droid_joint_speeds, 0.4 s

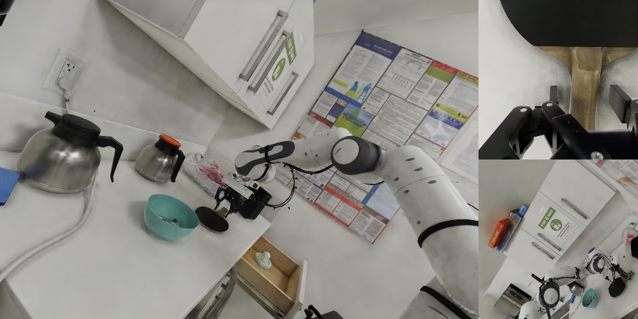R joints -3 57 -7 -77 7 134 43, 725 -111 14, 0 -2 -100, 83 55 -1, 56. Camera 48 656 384, 70 -70 -12, -55 -64 53

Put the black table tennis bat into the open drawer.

[0.00, 0.00, 0.00, 0.00, 0.00, 0.00, 0.00, 0.36]
